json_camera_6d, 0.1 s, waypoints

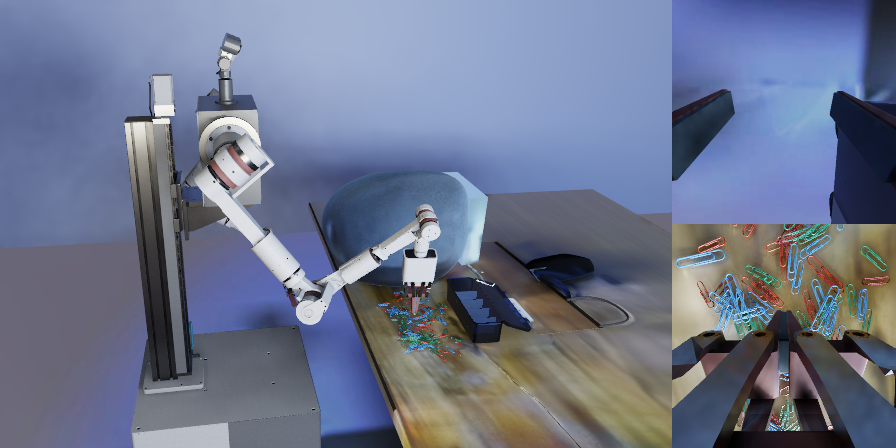R 218 230 1834, -1 81 59, 100 0 2, 0. L -170 313 2668, 30 88 38, 18 34 -92, 78. Base. Camera 873, 0 -94 -34
{"right": {"position": [0.218, 0.230, 1.834], "rotation": [-0.018, -0.586, 0.810, 1.000, -0.001, 0.021], "gripper": 0.000}, "left": {"position": [-0.170, 0.313, 2.668], "rotation": [0.937, -0.345, 0.060, 0.184, 0.337, -0.923], "gripper": 0.078}, "base": [0.000, 0.000, 0.000]}

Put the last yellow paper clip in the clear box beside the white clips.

{"right": {"position": [0.219, 0.223, 1.819], "rotation": [-0.011, -0.585, 0.811, 1.000, -0.004, 0.010], "gripper": 0.000}, "left": {"position": [-0.169, 0.312, 2.668], "rotation": [0.936, -0.346, 0.061, 0.184, 0.337, -0.924], "gripper": 0.078}, "base": [0.000, 0.000, -0.001]}
